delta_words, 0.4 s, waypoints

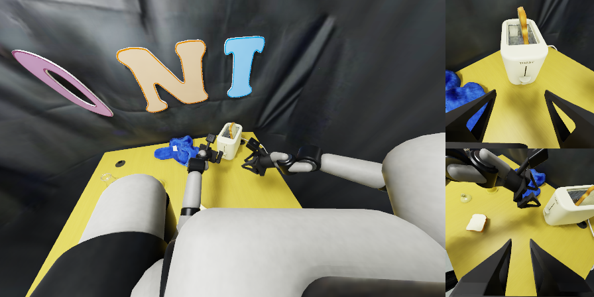R 103 447 343, -68 64 36, 47 -1 88, 32. L -42 531 496, 40 53 74, 88 -1 -47, 89. Base. Camera 688, 0 72 70, 100 0 0

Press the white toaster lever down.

R right 0 tipaway 0 open 1 L left 8 up 6 near 6 cw 1 tipleft 1 open 1 B500500501
